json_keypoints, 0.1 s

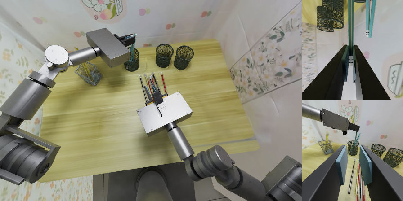R 432 12 198, 89 38 -25, 40 -91 4, 19. L 657 86 194, 61 -74 -29, 76 64 -4, 6. Camera 251 28 640, 30 -4 -95, -2 -100 3
{"right": {"points": [325.3, -33.2, 227.8, 424.4, 30.3, 197.4, 440.2, -5.5, 199.0]}, "left": {"points": [583.7, 174.9, 229.4, 666.5, 94.6, 193.9, 646.8, 77.9, 195.0]}}

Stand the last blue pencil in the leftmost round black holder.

{"right": {"points": [325.6, -33.1, 228.1, 424.6, 30.6, 197.5, 440.4, -5.4, 199.1]}, "left": {"points": [582.8, 176.7, 220.6, 663.1, 94.5, 184.3, 647.8, 81.7, 185.2]}}
